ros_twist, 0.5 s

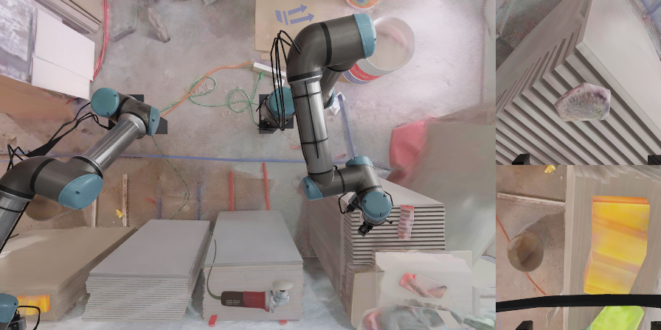R 752 -636 155, 1 -44 -90, 100 9 -3, 87. L 455 671 107, 30 37 -88, -77 64 1, 88. Camera 245 186 1183, 0 2 -100, 1 100 2

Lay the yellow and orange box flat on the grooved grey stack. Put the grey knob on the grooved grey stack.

right_twist: {linear: {x: 0.013, y: 0.000, z: -0.012}, angular: {x: -0.02, y: -0.02, z: -0.05}}
right_gripper: {position: 0.088}
left_twist: {linear: {x: 0.000, y: 0.000, z: 0.000}, angular: {x: 0.00, y: 0.00, z: 0.00}}
left_gripper: {position: 0.088}
